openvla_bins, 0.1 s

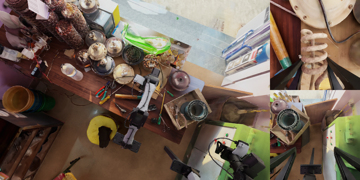R 527 326 854, 20 -30 93, 91 41 -6, 98. L 53 -45 1154, -34 0 94, 40 -91 14, 57. Camera 1196, 0 -15 -99

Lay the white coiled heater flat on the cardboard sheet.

128 128 128 128 128 128 255 128 128 131 128 128 128 43
